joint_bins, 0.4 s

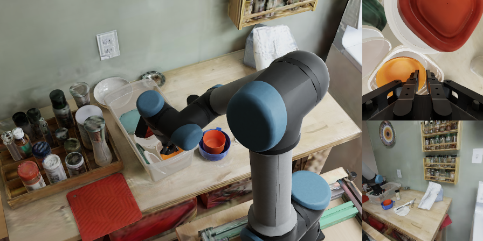R joints -157 -78 129 -140 -108 -27, 374 226 51, 10 -29 -95, 76 -59 26, 12. Camera -400 508 1201, 58 -23 -78, -36 -93 0

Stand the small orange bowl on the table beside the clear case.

128 119 123 142 129 128 0
